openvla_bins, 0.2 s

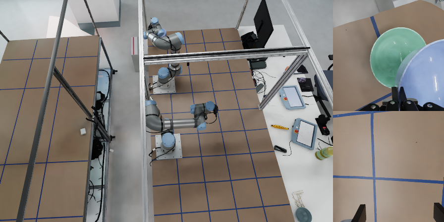R 344 20 2006, -2 20 98, 7 98 -20, 88. L -99 -877 2521, 8 20 98, 26 -95 17, 4. Camera 2051, -1 -45 -89

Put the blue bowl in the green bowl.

128 128 128 128 128 128 255 118 136 138 124 128 128 1
